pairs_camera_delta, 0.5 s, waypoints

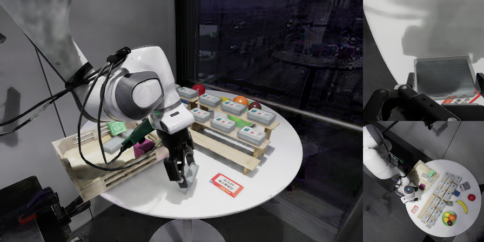R 19 151 560, 28 89 36, 31 -44 84, 77. Camera 453, -1 -87 -49

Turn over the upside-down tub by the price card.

position x=-22 y=-1 z=-2 rotation rx=+3.5 ry=+3.5 rz=-10.0 grip=-39
